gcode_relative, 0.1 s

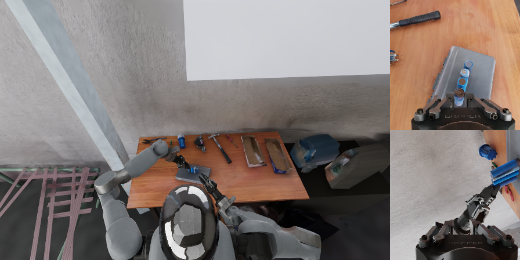R 421 -68 199, 81 58 11, -17 41 -90, 29. L 544 10 99, 2 -58 -82, -100 -2 0, 18. Camera -115 -11 1256, 66 -3 -75, -5 -100 -1

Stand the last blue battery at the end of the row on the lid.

T1 G91 G1 X0.0 Y0.0 Z0.0 A0.0 B0.0 C0.0 S30.1
T2 G91 G1 X-0.5 Y-0.1 Z-3.2 A0.7 B-0.2 C0.0 S0.0
